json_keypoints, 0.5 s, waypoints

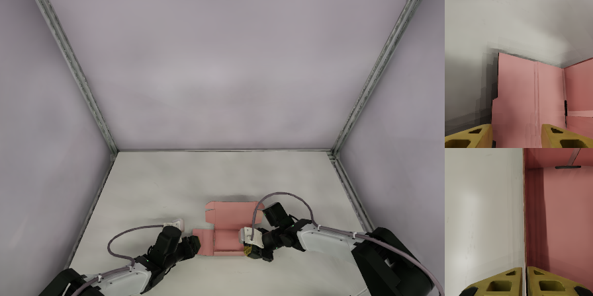R 221 -54 45, -2 68 -73, 100 -1 -4, 1. L 257 141 34, 59 -43 -68, 1 -84 54, 30. Camera -73 42 861, 70 -2 -71, -1 -100 1
{"right": {"points": [223.7, -135.3, 133.4, 210.7, -53.6, 45.8, 231.7, -53.8, 45.1]}, "left": {"points": [186.7, 192.6, 116.1, 257.5, 119.7, 47.4, 257.1, 161.8, 20.6]}}

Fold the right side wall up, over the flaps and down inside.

{"right": {"points": [226.2, -123.5, 136.4, 214.9, -46.8, 44.3, 234.9, -46.9, 43.9]}, "left": {"points": [188.5, 181.7, 114.8, 258.9, 119.7, 38.7, 258.3, 143.8, 23.7]}}
